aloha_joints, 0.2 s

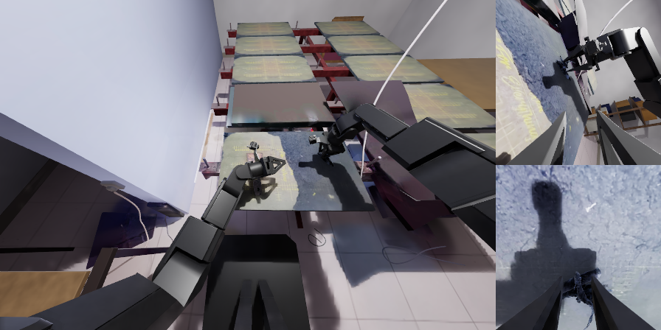R joints -49 35 51 -52 -9 76 36, 590 -319 42, 0 9 -100, 100 -2 0, 32. L joints 7 2 -23 80 68 -14 -45, 501 -101 108, 33 -93 -15, -33 -27 90, 33. Torso joints 16. Base. Camera 217 23 573, 52 1 -86, -1 -100 -2
[0.122, 0.035, -0.407, 1.396, 1.186, -0.245, -0.792, 0.33, -0.858, 0.615, 0.887, -0.901, -0.164, 1.325, 0.629, 0.32, 0.016, 0.000, 0.000, 0.000]

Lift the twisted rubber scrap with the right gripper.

[0.122, 0.035, -0.407, 1.396, 1.186, -0.245, -0.792, 0.33, -0.864, 0.615, 0.936, -0.888, -0.153, 1.289, 0.584, 0.32, 0.016, 0.000, 0.000, 0.000]
